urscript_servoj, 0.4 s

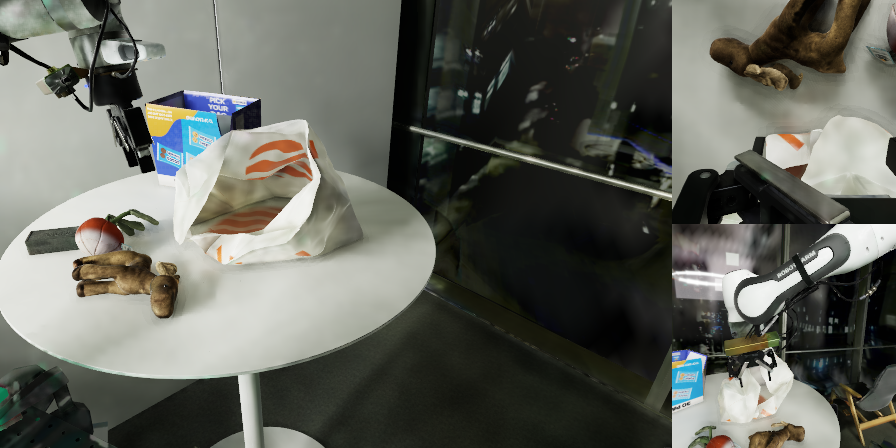R joints 4 0 24 -120 -12 114 62, 474 206 201, -1 -22 -98, 48 86 -19, 88. Camera -59 -393 481, 82 35 -45, 41 -91 3
servoj([0.0672, -0.0038, 0.4223, -2.0942, -0.2126, 1.9924, 1.0861])
rq_move(0)

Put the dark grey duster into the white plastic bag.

servoj([0.1325, 0.1096, 0.4666, -2.0050, -0.2727, 1.9886, 1.2988])
